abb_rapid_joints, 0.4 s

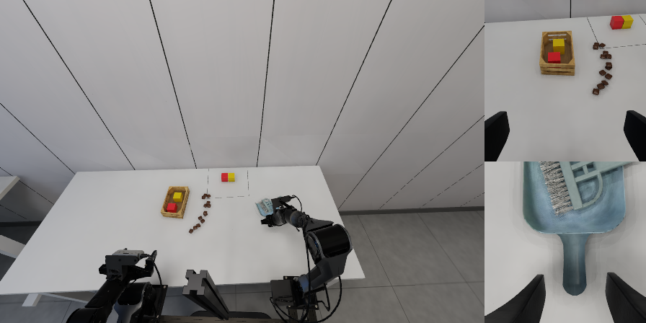R joints 14 94 -36 -4 18 7, 294 -243 64, 33 5 -94, 17 -99 0, 52. L joints 0 -1 -29 -3 67 5, 102 292 254, 84 -7 -54, -9 -100 -2, 100. Camera -119 -59 967, 67 -3 -74, -4 -100 0
T_ROB_R: MoveAbsJ [14.0,93.6,-35.7,-4.4,18.1,7.2], vmax, fine, tool0;
T_ROB_R: g_MoveTo 52.0;
T_ROB_L: MoveAbsJ [0.2,-0.9,-29.3,-3.2,66.7,4.5], vmax, fine, tool0;
T_ROB_L: g_MoveTo 99.8;

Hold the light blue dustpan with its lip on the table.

T_ROB_R: MoveAbsJ [14.1,98.9,-34.4,-6.8,12.4,10.2], vmax, fine, tool0;
